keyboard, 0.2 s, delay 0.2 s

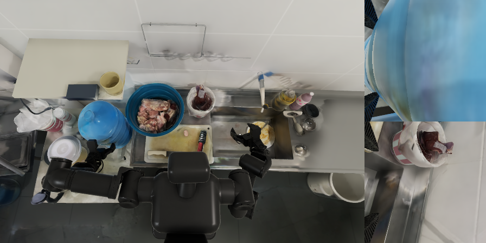R 344 1138 329, -22 58 78, 96 -1 28, 95. L -533 1310 249, -3 75 66, 100 0 5, 95. Camera 1506, 0 96 29, 100 0 0

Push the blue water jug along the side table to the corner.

L> d1 w1
